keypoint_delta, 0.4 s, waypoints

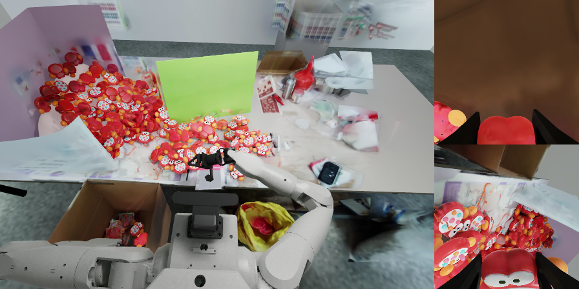R -105 900 591, -88 47 5, -46 -82 -34, 51. L -454 1381 223, 19 98 -11, -39 -3 -92, 49. Camera 1097, 2 78 63, 100 -2 0

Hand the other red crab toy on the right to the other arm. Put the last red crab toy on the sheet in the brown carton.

R474508496484477486506503491 L509575482508497505497499479
